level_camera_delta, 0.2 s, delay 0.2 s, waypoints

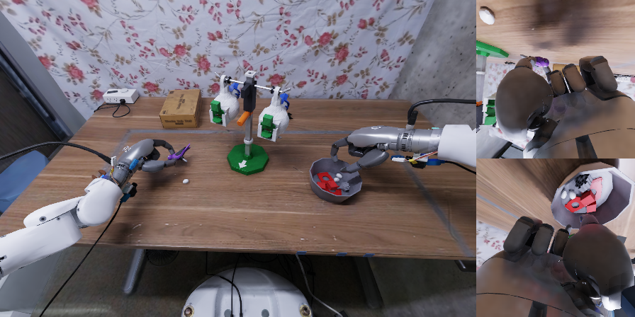R 289 454 401, -31 95 0, 29 9 -95, 27, tips -40 -142 235, -39 -177 235, -13 -138 139, 5 -143 129, 24 -148 124. L -217 490 473, 58 71 39, -45 -13 89, 17, tips -54 154 222, -53 181 224, -25 148 130, -6 152 122, 13 163 111. Camera 538, -1 73 69, 100 1 0

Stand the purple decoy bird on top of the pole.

R484496488500500500503t500499500i500501500m500500500 L484486500500500500483t500500500i500499500
